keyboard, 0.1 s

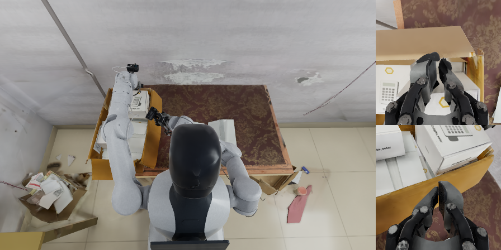R -179 979 576, -72 46 52, 46 -25 85, 0. L -303 999 815, 2 84 54, 100 0 -4, 0. Camera 1267, 2 88 47, 100 -2 0

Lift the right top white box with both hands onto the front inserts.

L> s1
